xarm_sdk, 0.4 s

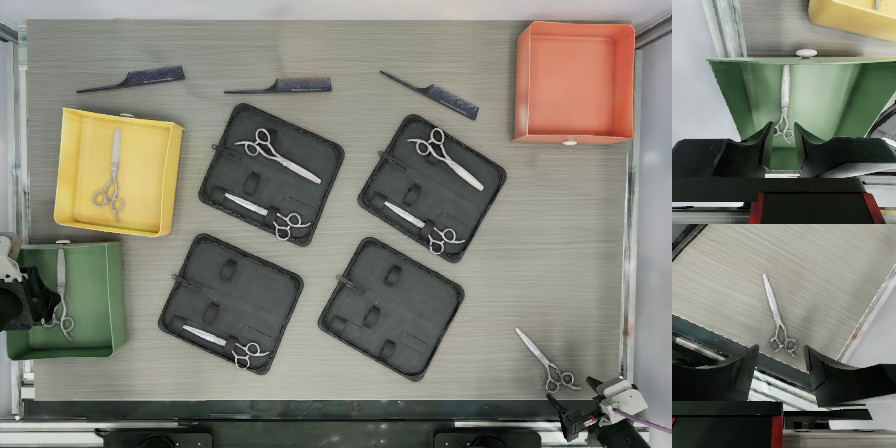R 129 -447 58, 57 27 -77, 43 -90 0, 69. L 296 488 58, 32 1 -95, 4 -100 0, 33. Camera 450 -5 844, -3 -2 -100, 1 -100 2
right.set_servo_cartesian([128.8, -446.5, 57.5, -179.8, -39.6, 25.2])
right.set_gripper_position(634)
left.set_servo_cartesian([295.6, 488.0, 58.1, 179.7, -18.6, 2.1])
left.set_gripper_position(300)

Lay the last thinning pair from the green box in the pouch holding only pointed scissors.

right.set_servo_cartesian([128.0, -444.8, 57.8, -179.4, -39.6, 25.1])
right.set_gripper_position(630)
left.set_servo_cartesian([294.6, 486.1, 49.0, 179.6, -18.5, 1.8])
left.set_gripper_position(310)
